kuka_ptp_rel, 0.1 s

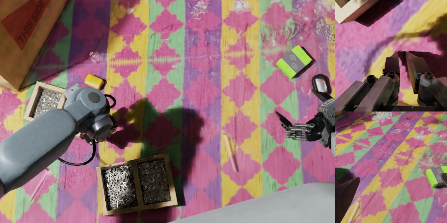R joints -122 50 43 115 32 -1 -7, 302 -333 231, 80 21 -57, 26 -97 1, 101. L joints 19 -60 60 -73 -136 11 -57, 386 127 16, 0 0 -100, 37 -93 0, 12. Camera 107 27 1183, 25 -7 -96, -27 -96 0

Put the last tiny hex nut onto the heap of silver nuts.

L: PTP_REL {A1 0.07, A2 -0.11, A3 0.04, A4 0.21, A5 0.06, A6 0.00, A7 0.10}
L: GRIP(12.6)
